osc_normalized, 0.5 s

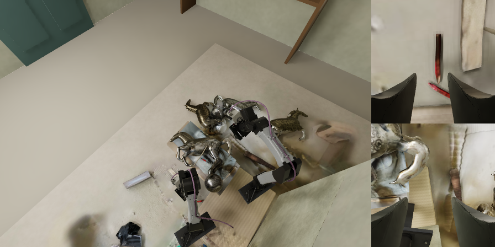R 297 -261 206, 43 3 -90, 22 -97 7, 60. L 216 169 -174, 33 9 -94, 26 -97 0, 42. Camera 17 285 1257, 42 -25 -87, -51 -86 0

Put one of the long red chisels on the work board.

[0.000, 0.000, 0.000, 0.000, 0.000, 0.000, -0.39, 0.001, -0.004, 0.001, 0.000, 0.000, 0.000, 0.03]
